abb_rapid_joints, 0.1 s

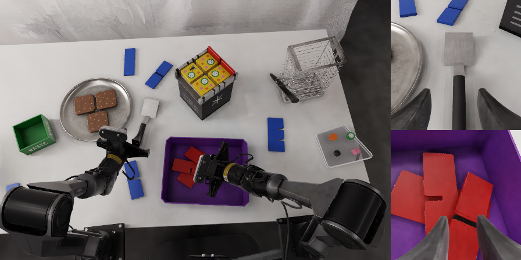R joints 53 93 -31 -6 -10 -19, 220 -18 65, 41 53 -74, 91 -30 29, 26. L joints -6 94 -16 6 -42 -4, 328 215 84, 81 -22 -54, -26 -97 0, 44. Camera -2 0 906, 38 1 -93, -4 -100 -2
T_ROB_R: MoveAbsJ [53.2,92.9,-30.7,-6.4,-10.1,-19.1], vmax, fine, tool0;
T_ROB_R: g_MoveTo 26.1;
T_ROB_L: MoveAbsJ [-6.4,93.8,-15.5,5.6,-41.6,-3.5], vmax, fine, tool0;
T_ROB_L: g_MoveTo 44.1;

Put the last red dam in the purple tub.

T_ROB_R: MoveAbsJ [53.4,87.7,-32.2,-6.4,-3.0,-19.2], vmax, fine, tool0;
T_ROB_R: g_MoveTo 26.4;
T_ROB_L: g_MoveTo 44.4;
